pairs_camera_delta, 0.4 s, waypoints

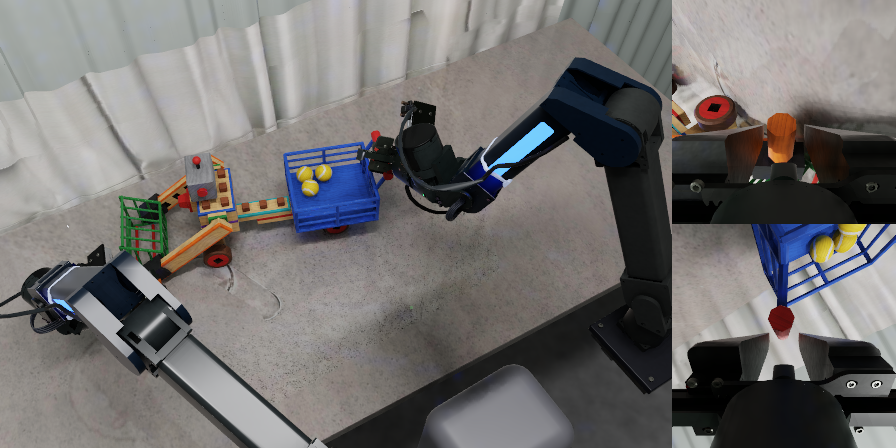R 83 -130 1161, -38 -39 84, -88 -13 -46, 31. L -315 124 1165, 45 -7 89, -74 53 42, 36. Camera 1037, -1 -59 -81

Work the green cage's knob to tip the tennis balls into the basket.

R: position x=+39 y=-7 z=-49 rotation rx=-0.1 ry=-0.2 rz=-0.1 grip=+1 | L: position x=-32 y=+4 z=-66 rotation rx=+0.5 ry=-0.3 rz=+0.9 grip=+1
